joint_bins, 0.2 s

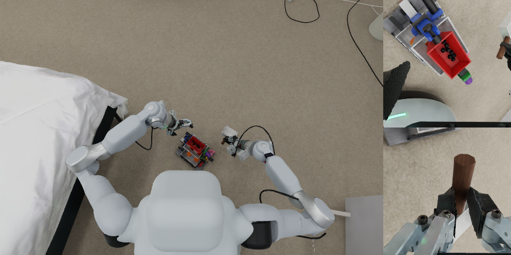R joints -53 35 -4 95 -38 19 -29, 446 -208 179, 42 52 -74, 63 43 65, 16. L joints 4 -51 34 -97 -159 24 -71, 448 26 311, 2 -43 -90, 29 -86 42, 101. Camera 43 -14 1495, 34 0 -94, 1 -100 0

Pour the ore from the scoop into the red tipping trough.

126 130 125 121 111 127 142 1 128 128 128 128 128 128 128 255
